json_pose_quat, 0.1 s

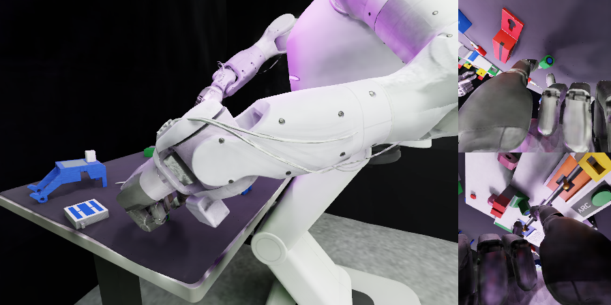R 490 23 97, 22 21 -95, 0 -98 -21, 25, tips -38 -78 198, -35 -108 196, -18 -75 99, 1 -78 90, 19 -87 80. L 271 483 30, 27 -44 -86, 82 57 -3, 25, tips -43 79 196, -41 112 197, -17 75 101, 3 76 93, 21 82 84. Camera -30 775 243, 47 -85 -26, -88 -48 0
{"right": {"position": [0.490, 0.023, 0.097], "rotation": [0.105, -0.988, 0.012, -0.110], "gripper": 0.025, "thumb": [-0.038, -0.078, 0.198], "index": [-0.035, -0.108, 0.196], "middle": [-0.018, -0.075, 0.099], "ring": [0.001, -0.078, 0.090], "little": [0.019, -0.087, 0.080]}, "left": {"position": [0.271, 0.483, 0.030], "rotation": [0.229, 0.444, 0.855, -0.137], "gripper": 0.025, "thumb": [-0.043, 0.079, 0.196], "index": [-0.041, 0.112, 0.197], "middle": [-0.017, 0.075, 0.101], "ring": [0.003, 0.076, 0.093], "little": [0.021, 0.082, 0.084]}}

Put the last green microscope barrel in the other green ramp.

{"right": {"gripper": 0.027, "thumb": [-0.038, -0.079, 0.198]}, "left": {"position": [0.274, 0.483, 0.026], "rotation": [0.232, 0.442, 0.857, -0.132], "gripper": 0.027, "index": [-0.041, 0.112, 0.196]}}
